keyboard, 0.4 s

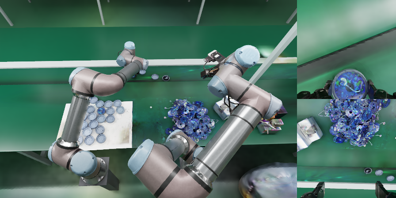R 346 629 579, 1 87 50, -100 3 -3, 88. L -129 1046 975, 0 100 0, -94 0 34, 64. Camera 1062, 1 83 56, 100 -1 0

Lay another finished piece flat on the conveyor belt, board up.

L> f6 x15
